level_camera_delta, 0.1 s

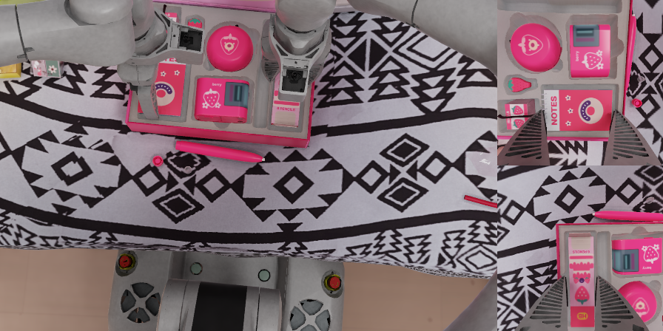R 70 1007 346, 0 100 0, -100 0 10, 52. L -158 1021 343, -1 100 0, -8 0 -100, 119. Base. Camera 1084, 0 98 19, 100 0 0

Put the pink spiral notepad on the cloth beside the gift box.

R498499502500500500501 L500501502500500500500 B500500500
